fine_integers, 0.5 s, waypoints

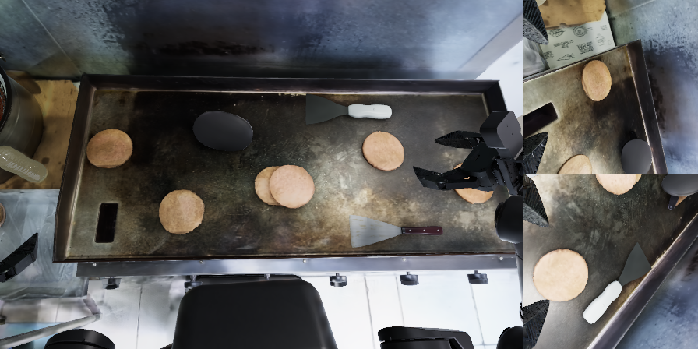R 405 -404 160, 48 37 -80, 72 -68 11, 83. L 265 438 169, 74 -32 -59, -40 -92 0, 95. Camera 150 1 801, 31 -5 -95, -2 -100 5
40511,-40369,16019,-25872,-11699,-9313,8271,26452,43837,16871,25960,-5384,13131,9460

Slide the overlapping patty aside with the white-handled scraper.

49583,-38853,15263,-25277,-15845,-6027,7153,26452,43837,16871,25960,-5384,13131,9460
